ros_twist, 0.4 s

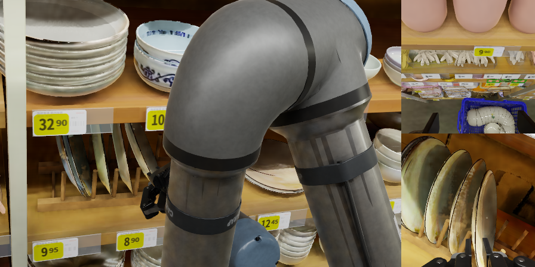R 551 -261 123, 94 12 -31, 24 -89 39, 16. L 374 365 419, 46 -2 -89, 2 -100 3, 88. Camera -138 13 707, 75 -37 -54, -34 -93 17

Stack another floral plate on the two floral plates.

right_twist: {linear: {x: 0.111, y: 0.014, z: -0.036}, angular: {x: 0.01, y: 0.00, z: 0.00}}
right_gripper: {position: 0.027}
left_twist: {linear: {x: 0.000, y: 0.000, z: 0.000}, angular: {x: 0.00, y: 0.00, z: 0.00}}
left_gripper: {position: 0.088}
